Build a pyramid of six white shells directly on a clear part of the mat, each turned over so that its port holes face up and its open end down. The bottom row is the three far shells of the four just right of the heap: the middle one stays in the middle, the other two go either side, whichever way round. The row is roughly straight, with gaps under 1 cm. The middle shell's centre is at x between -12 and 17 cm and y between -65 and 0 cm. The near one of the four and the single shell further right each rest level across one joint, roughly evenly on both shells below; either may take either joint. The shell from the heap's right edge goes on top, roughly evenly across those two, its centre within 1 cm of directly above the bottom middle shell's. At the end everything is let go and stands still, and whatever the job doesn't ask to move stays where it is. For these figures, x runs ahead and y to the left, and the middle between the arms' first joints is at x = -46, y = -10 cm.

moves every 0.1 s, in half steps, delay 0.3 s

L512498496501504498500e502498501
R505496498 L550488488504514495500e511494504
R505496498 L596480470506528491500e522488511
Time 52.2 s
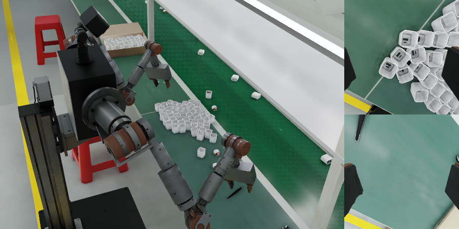C535 R577802546528596510586480452072e525779486 L491802759525596513587484453072e440785704

R503498499 L636470447507540488500e531482515
R503498497 L659466420510548485500e536478517
R503498497 L674464389513558484500e540472518
L671468358512564486500e548466521
L656478332511564489500e551460523
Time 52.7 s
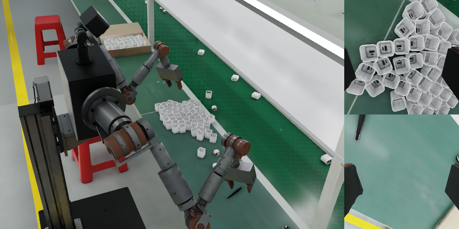C535 R577802546528596510586480452072e525779486 L514799750535593510571481432072e445782706

L632492316512562492500e552456521
L601510319512558496500e551452518
L574532327513554501500e552448516
L545550356511546504500e546450514
L524562382512540507500e542450513
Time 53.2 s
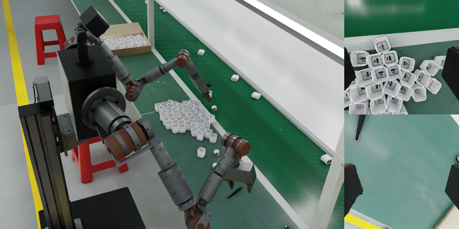C535 R577802546528596510586480452072e525779486 L556795706546588494519484403072e457772711

L509570419514530508500e537452510
L505568450514522508500e531456508
L500560478512516507500e526462504
L500548494511510504500e520468504
L501534503509504504500e514476502
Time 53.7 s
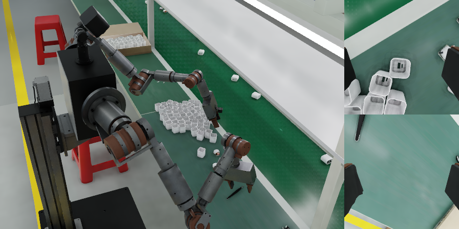C535 R577802546528596510586480452072e525779486 L565812674538592487482493402072e468760715

L502516505e508486501
Le504494501
L503496499
L501494496
L501494498
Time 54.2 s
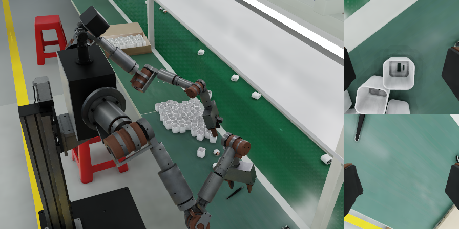C535 R577802546528596510586480452072e525779486 L565823673533594491476499403072e472754716

L503496499
L503496499
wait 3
L501506498500502500480
L501514496500502500480
L501516496500502500494
L501518498
L500520500
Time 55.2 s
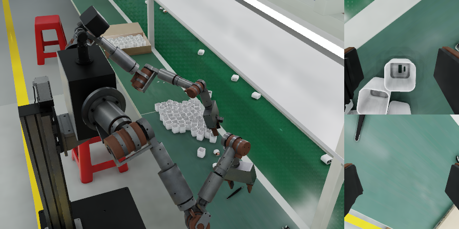C535 R577802546528596510586480452072e525779486 L565823673533594491476499403056e472754716

L498524499
L498526499
L498528499
L500516500500500500476
L500504500500502500476
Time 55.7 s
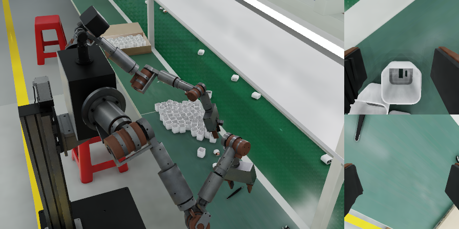C535 R577802546528596510586480452072e525779486 L566828673533594491475499403053e472754714

L501500498500502500493
L500500500500500500494
L500500500500500500494
L500500500500500500494
L500488500500500500504
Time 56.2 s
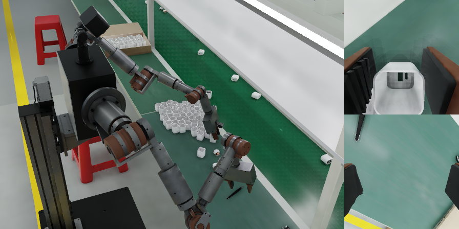C535 R577802546528596510586480452072e525779486 L565832673533594491475499403036e472755714

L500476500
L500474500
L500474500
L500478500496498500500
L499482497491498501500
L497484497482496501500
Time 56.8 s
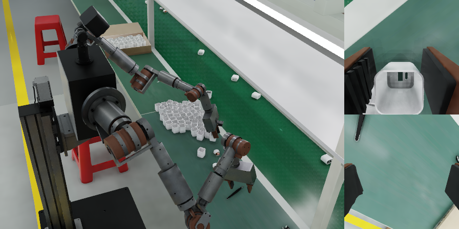C535 R577802546528596510586480452072e525779486 L565828672533594491474499403035e472754714

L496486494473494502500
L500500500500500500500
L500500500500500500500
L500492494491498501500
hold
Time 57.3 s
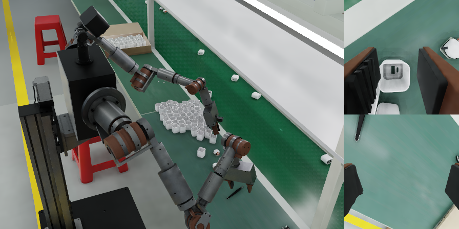C535 R577802546528596510586480452072e525779486 L565823672533593481477488403030e471756719

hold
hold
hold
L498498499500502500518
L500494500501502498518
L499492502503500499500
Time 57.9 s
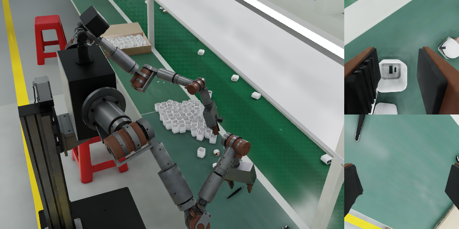C535 R577802546528596510586480452072e525779486 L564822670532592478477485404030e471756719

L498490499504502500500
L500490500507504499500
L500490500507504499500
L498494499509504499500
L498498499509506499500
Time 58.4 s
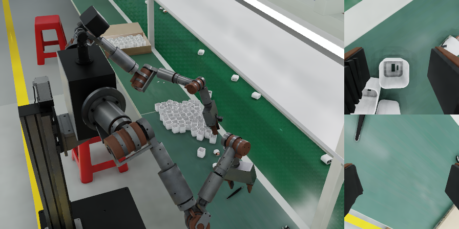C535 R577802546528596510586480452072e525779486 L564821671532593481476488404048e471755719

L498502499509506499500
L500502500507504499500
L500502500504502500500
L500504500504502500500
L499504497
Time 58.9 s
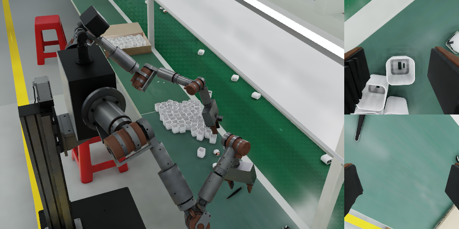C535 R577802546528596510586480452072e525779486 L564820672533594487473496404048e472754718

L498504499
L500504500
L500504500
L500504500
L499504497
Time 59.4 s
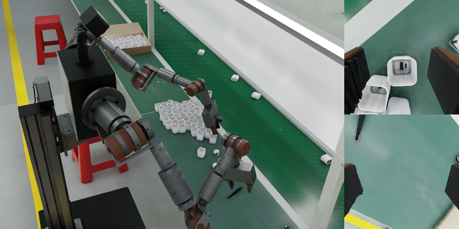C535 R577802546528596510586480452072e525779486 L564821672533594489471499404048e472754717

L499504497
L500504500
L500504500
L500504500
L500504500
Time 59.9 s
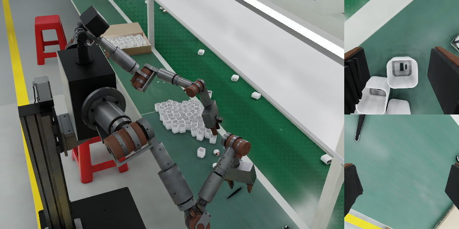C535 R577802546528596510586480452072e525779486 L564822672533594489471499404048e472754717

hold
hold
hold
hold
hold
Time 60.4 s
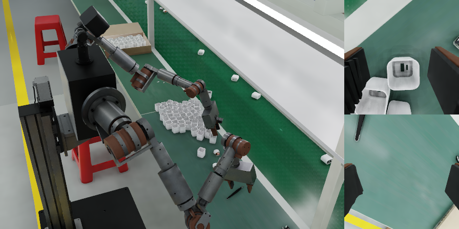C535 R577802546528596510586480452072e525779486 L564823672533594489471499404048e472754717

L497510497500496500500
L494518493500490500500
L496522494500494500500
L499524497
L500526500
L500528500
L498516499500500500481
L498504499500500500481
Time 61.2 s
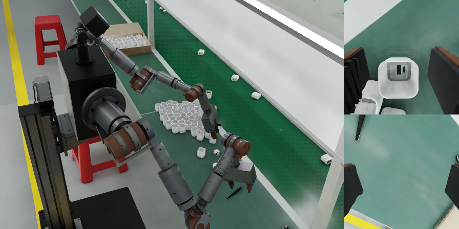C535 R577802546528596510586480452072e525779486 L564828671534594490475499403048e471756715

L500500500500500500494
L500500500502500501494
L500500500500500500494
L500486500500500500504
L501476503
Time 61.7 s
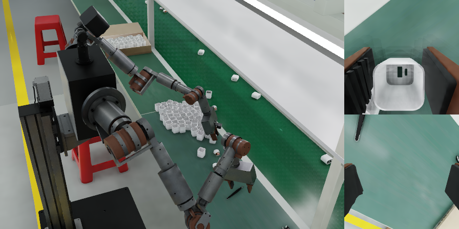C535 R577802546528596510586480452072e525779486 L564832671534594491475499403036e470757714

L500476500
L501474498
L501480498494498500500
L501484498489498500500
L496486499482496501500
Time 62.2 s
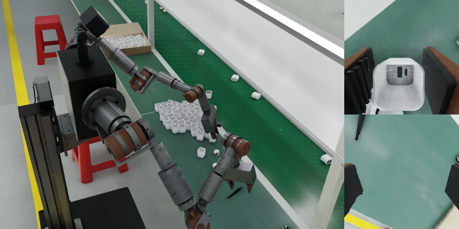C535 R577802546528596510586480452072e525779486 L563827670533594491474500403036e471756715

L495486496475494503500
L495488496469494503500
L496488494465494501500
L493490495462492502500
L492490493462492502500
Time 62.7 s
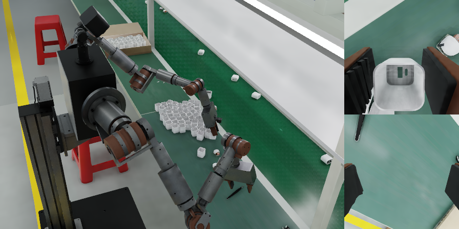C535 R577802546528596510586480452072e525779486 L563823669533592479478486403036e470757719

L492490493462492502500
L492492493464492505500
L492492493464492505500
L492490493462494502500
L490490492462494502500
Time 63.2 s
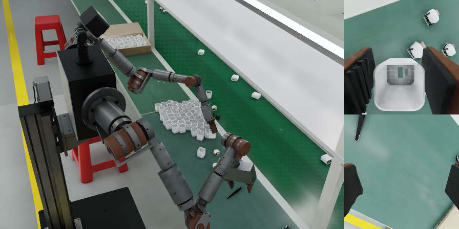C535 R577802546528596510586480452072e525779486 L561819666534580450484453413036e463764727

L492490493462492502500
L492490493462492504500
L491488490464492505500
L492486488462492502500
L490486487462492502500
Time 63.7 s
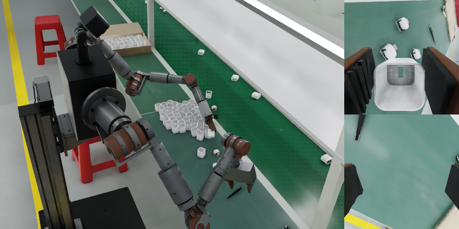C535 R577802546528596510586480452072e525779486 L559815663537555425491422438036e456771729

L488482487462492504500
L486480486462492504500
L487480484462492502500
L487482484464494503500
L487482484469496503500
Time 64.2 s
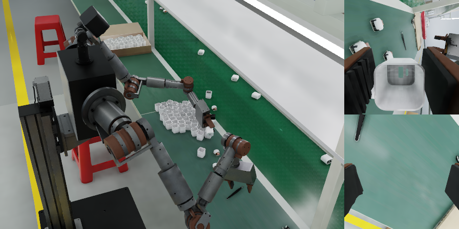C535 R577802546528596510586480452072e525779486 L557810661542527414497405469036e450777726

L489480485475496503500
L487482484484496502500
L485484483491498501500
L491492490e488508508
Le497500512
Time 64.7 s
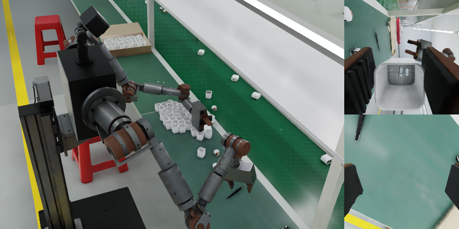C535 R577802546528596510586480452072e525779486 L553805657546503411500400496036e446781720

hold
hold
hold
R500504506502498501500e499502502
R493512523504490506500e496506509
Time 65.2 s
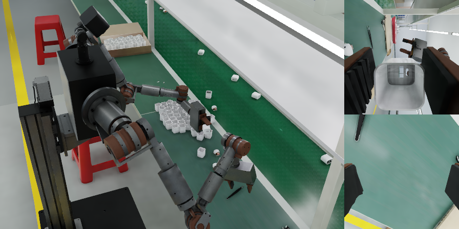C535 R577802546528596510586480452072e525779487 L552803654547500412500400500036e443783719

R483522543511480511500e491512518
R477528564516474513500e484518524
R469532582522468515500e482522534
R460534600529462518500e475526540
R451530612536460519500e471528546
R449524622543460517500e467528549
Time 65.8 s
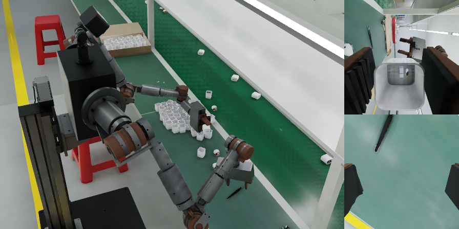C535 R575805554520596521592489462072e523781489 L552803654547500412500400500036e443783719

R445514631550460516500e465528555
R444504633553464513500e461526560
R448494630556472510500e458524561
R454486626557478508500e456522560
R462480621558486506500e456518562
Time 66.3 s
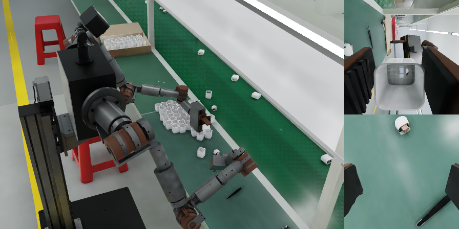C535 R561812590488579561599511506072e514788504 L552803654547500412500400500036e443783719

R468474612556494505500e456514562
R477476601551500503500e457510558
R484482588546506503500e461506555
R491486576540510503500e463504550
R495492565531512504500e467502545
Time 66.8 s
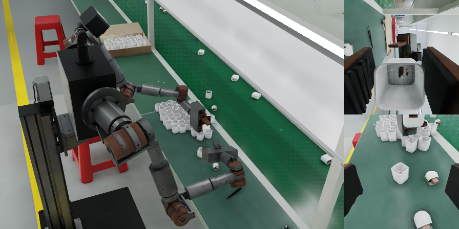C535 R551807620474540588596506526072e504793519 L552803654547500412500400500036e443783719

R495496554525512503500e472500538
R497500540519510501500e479498530
R498502527512506503500e484498524
R500502517507504503500e492498514
R500500506e496500505
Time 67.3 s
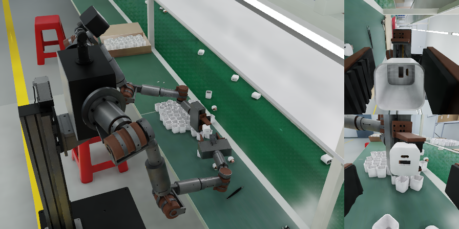C535 R550803640483504598599499517072e494794532 L552803654547500412500400500036e443783719

hold
hold
hold
hold
R498500510500500500478
